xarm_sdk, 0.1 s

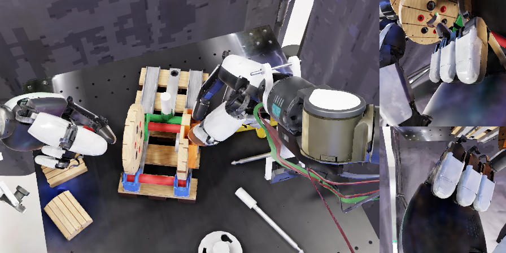R 478 -30 127, 20 87 -46, -88 37 31, 27, tips 33 96 71, 33 44 77, 25 75 6, 39 75 -6, 52 74 -22. L 499 110 110, -37 -93 0, 56 -22 -80, 47, tips 22 -104 71, 21 -32 73, 23 -72 9, 39 -70 -3, 56 -67 -12. Camera 171 74 698, 47 -14 -87, -29 -96 0
right.set_servo_cartesian([478.3, -29.7, 126.5, 145.7, 56.4, -142.2])
right.set_gripper_position(241)
right.move_thumb(32.6, 95.6, 70.9)
right.move_index(33.3, 43.5, 76.6)
right.move_middle(24.6, 74.8, 6.2)
right.move_ring(39.4, 75.1, -6.1)
right.move_little(52.2, 74.2, -22.3)
left.set_servo_cartesian([498.5, 110.2, 109.6, -90.1, 36.7, 158.4])
left.set_gripper_position(422)
left.move_thumb(22.2, -104.0, 70.8)
left.move_index(21.0, -32.1, 73.5)
left.move_middle(22.7, -72.2, 8.8)
left.move_ring(39.3, -70.5, -3.2)
left.move_little(55.8, -67.1, -12.2)

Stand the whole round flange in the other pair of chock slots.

right.set_servo_cartesian([475.5, -35.4, 131.4, 145.3, 55.3, -142.3])
right.set_gripper_position(228)
right.move_thumb(32.5, 96.1, 71.0)
left.set_servo_cartesian([497.2, 114.2, 112.1, -93.2, 39.2, 156.2])
left.set_gripper_position(479)
left.move_thumb(22.3, -103.8, 70.8)
left.move_index(21.1, -32.4, 73.4)
